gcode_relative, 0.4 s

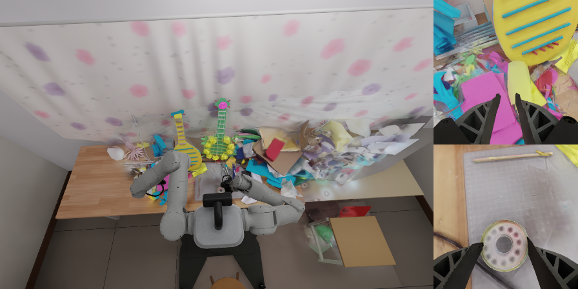R 259 -34 49, 8 49 -87, 98 -17 0, 54. L 360 372 160, 57 -24 -79, -38 -92 1, 23. Camera -110 0 1374, 49 -1 -87, -5 -100 -2

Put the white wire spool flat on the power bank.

T1 G91 G1 X-10.1 Y-5.9 Z3.9 A0.5 B1.1 C2.9 S13.7
T2 G91 G1 X0.0 Y0.0 Z0.0 A0.0 B0.0 C0.0 S23.7
